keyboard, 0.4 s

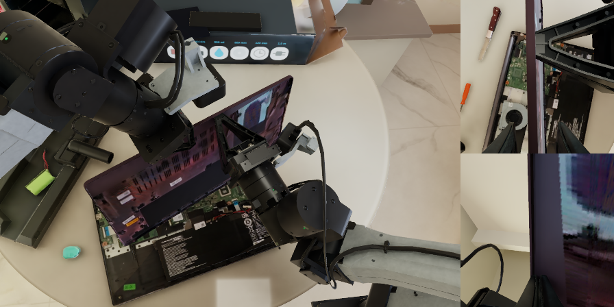R 12 424 283, -53 -21 83, -11 98 17, 3. L -47 421 258, 42 87 25, 55 -2 -83, 30. Camera 713, 5 88 48, 100 -5 0

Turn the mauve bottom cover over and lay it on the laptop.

R> x3 L> a1 x1
